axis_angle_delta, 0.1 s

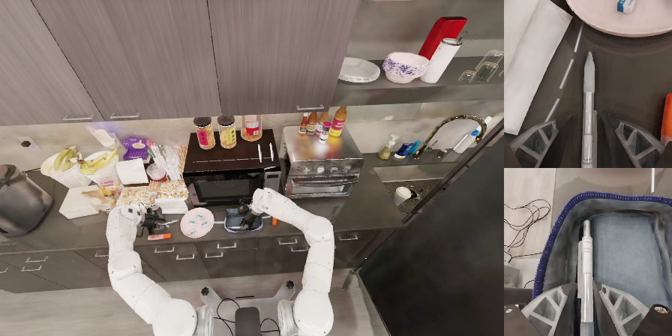R 470 16 26, -12 50 -86, 99 1 -14, 14. L 525 450 17, 29 -44 -85, -94 -28 -18, 28. Camera -96 -18 1129, 67 -4 -74, -6 -100 -1

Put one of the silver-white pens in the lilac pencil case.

right position: 0.0 0.0 -0.2; rotation: -0.99 -0.11 0.09 0.6; gripper: 2.8
left position: 0.1 0.0 -0.5; rotation: 0.90 -0.39 -0.18 0.2; gripper: 0.0
